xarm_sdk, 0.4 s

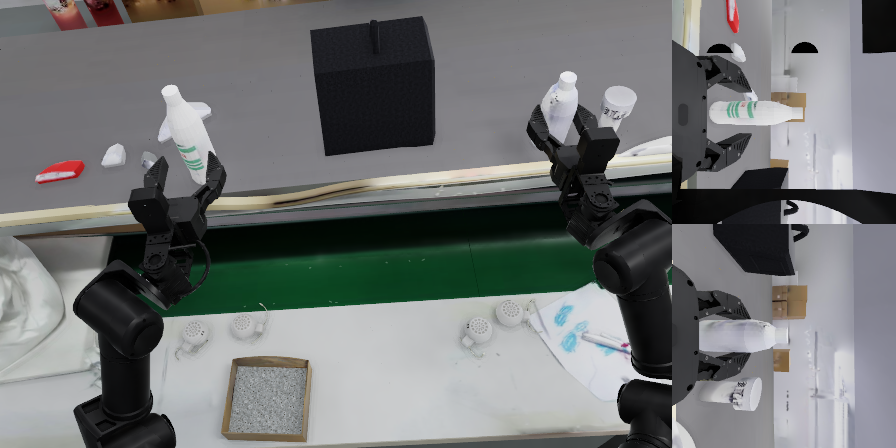R 738 -346 575, 100 0 -7, 0 -100 0, 60. L 665 340 607, 100 4 -7, 4 -100 0, 82. Camera 2 22 1335, 56 6 -83, -3 -100 -9
right.set_servo_cartesian([738.0, -346.4, 574.8, -178.5, -86.1, -1.2])
right.set_gripper_position(469)
left.set_servo_cartesian([664.8, 340.3, 606.9, 178.4, -85.9, 3.7])
left.set_gripper_position(649)

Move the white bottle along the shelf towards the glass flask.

right.set_servo_cartesian([737.8, -345.3, 569.7, -176.3, -86.2, -3.2])
right.set_gripper_position(404)
left.set_servo_cartesian([664.8, 340.3, 607.1, 176.9, -85.9, 5.2])
left.set_gripper_position(650)
